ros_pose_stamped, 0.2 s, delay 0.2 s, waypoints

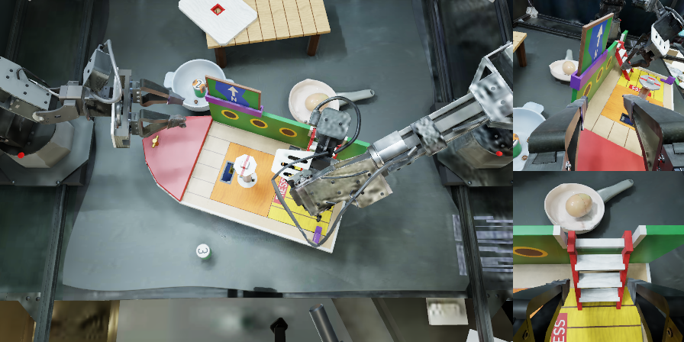R -71 -105 106, 52 -20 -83, -32 -95 2, 63. L 1 154 184, 7 -98 -16, -96 -11 25, 35. Camera -313 20 825, 30 -1 -95, 0 -100 1
right_pose: {position: {x: -0.0708, y: -0.1053, z: 0.1062}, orientation: {x: 0.944, y: -0.154, z: 0.287, w: 0.059}}
right_gripper: {position: 0.0627}
left_pose: {position: {x: 0.0007, y: 0.1542, z: 0.1838}, orientation: {x: 0.619, y: -0.444, z: 0.415, w: 0.497}}
left_gripper: {position: 0.0353}

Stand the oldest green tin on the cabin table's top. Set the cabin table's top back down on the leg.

right_pose: {position: {x: -0.0950, y: -0.0979, z: 0.1193}, orientation: {x: 0.946, y: -0.147, z: 0.285, w: 0.049}}
right_gripper: {position: 0.0630}
left_pose: {position: {x: 0.0302, y: 0.1656, z: 0.1761}, orientation: {x: 0.642, y: -0.395, z: 0.417, w: 0.509}}
left_gripper: {position: 0.0348}
